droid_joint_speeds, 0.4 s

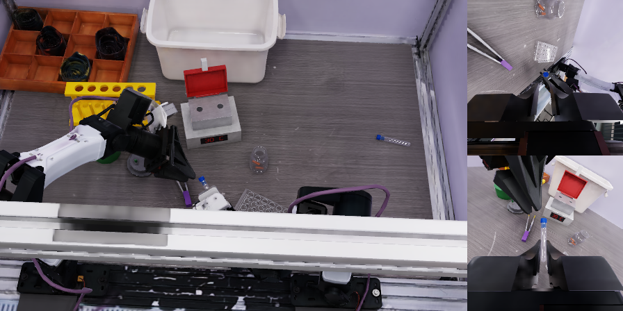R joints 82 93 16 67 55 -9, 180 -20 102, 89 45 -10, 46 -84 29, 11. L joints -29 85 53 -24 41 -43, 215 39 144, 5 -78 -62, -1 -62 79, 24. Camera -391 -88 1284, 50 2 -87, 5 -100 0

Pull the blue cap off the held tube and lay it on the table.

[0.00, 0.00, 0.00, -0.01, 0.00, 0.00, 1.00, -0.11, 0.08, 0.02, 0.12, -0.08, -0.08, 0.72]
